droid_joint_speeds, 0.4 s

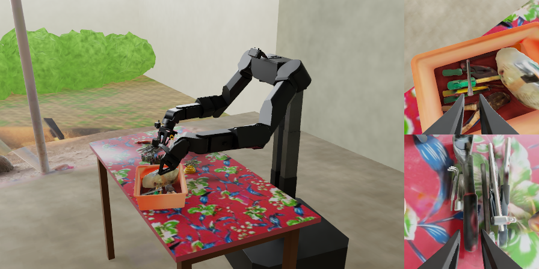R joints -26 31 25 -77 -37 17 61, 513 -251 14, 44 26 -86, 51 -86 0, 26. L joints 54 -23 -11 41 26 -41 -58, 660 312 125, 52 -30 -80, -50 -86 -1, 19. Camera 993 1686 795, -32 -88 -34, -94 34 0

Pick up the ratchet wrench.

[0.00, 0.00, 0.00, 0.00, 0.00, 0.00, 0.00, 0.73, 0.00, 0.00, 0.00, 0.00, 0.00, 0.00, 0.00, 0.81]
